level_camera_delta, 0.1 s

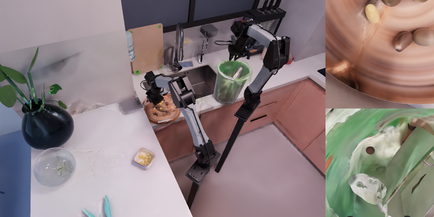R 449 773 1087, -6 98 19, 100 6 2, 29. L -63 975 887, -15 97 19, 70 24 -67, 29. Camera 969, 0 76 65, 100 0 0

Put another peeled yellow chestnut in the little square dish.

R500500500500500500499 L508535529493531500500
